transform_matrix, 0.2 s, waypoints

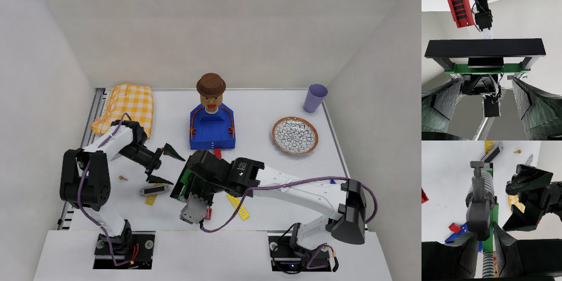R 162 59 212, 12 61 -79, 22 76 62, 20. L 199 117 197, -32 -86 -39, 90 -41 16, 84. Camera -139 -17 935, 53 2 -85, 1 -100 -2
right matrix: -0.968 0.223 0.118 0.162 0.248 0.756 0.606 0.059 0.046 0.615 -0.787 0.212; gripper: 0.020
left matrix: 0.296 0.900 -0.320 0.199 0.296 -0.405 -0.865 0.117 -0.908 0.161 -0.387 0.197; gripper: 0.084

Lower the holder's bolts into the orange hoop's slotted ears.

right gripper: 0.000
left matrix: 0.291 0.903 -0.316 0.199 0.295 -0.399 -0.868 0.117 -0.910 0.160 -0.383 0.197
